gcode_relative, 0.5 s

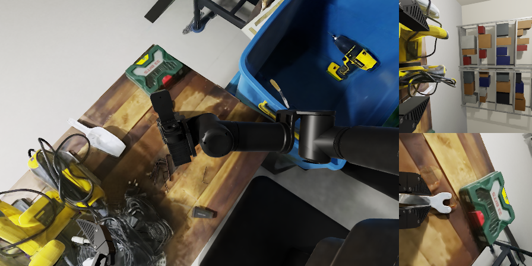R 540 -148 22, 53 -31 -79, -55 -83 -4, 19. L 482 234 269, 95 -15 -28, -15 -99 0, 108. Camera 282 27 764, 18 -25 -95, -82 -58 0

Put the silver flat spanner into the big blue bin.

T1 G91 G1 X-30.4 Y-49.6 Z89.2 A-3.4 B-4.9 C7.8 S0.0
